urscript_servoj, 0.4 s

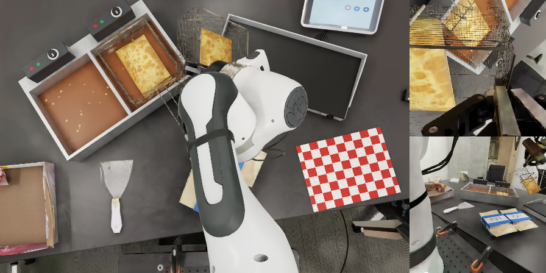R joints -27 17 27 -108 51 142 -29, 721 69 350, 46 58 -67, 0 76 65, 5. Camera 451 -1 1072, 13 5 -99, 1 -100 -5
servoj([-0.4718, 0.2918, 0.4700, -1.8787, 0.8949, 2.4760, -0.5108])
rq_move(242)

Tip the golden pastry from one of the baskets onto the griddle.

servoj([-0.5699, 0.3194, 0.4503, -1.8650, 1.0220, 2.3726, -0.6125])
rq_move(254)
